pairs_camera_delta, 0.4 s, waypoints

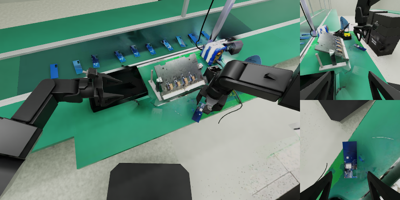R 252 30 614, -9 58 81, -84 -49 26, 61. L -118 -42 521, 96 -5 29, 19 86 -48, 64. Base. Camera 630, 3 -49 -87

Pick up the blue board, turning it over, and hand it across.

R: position x=+0 y=+0 z=+0 rotation rx=-0.2 ry=+0.3 rz=+0.6 grip=+1 | L: position x=+1 y=+0 z=+0 rotation rx=-0.3 ry=+0.3 rz=+0.0 grip=+1 | base forward=+14 left=-15 turn_left=+1.0
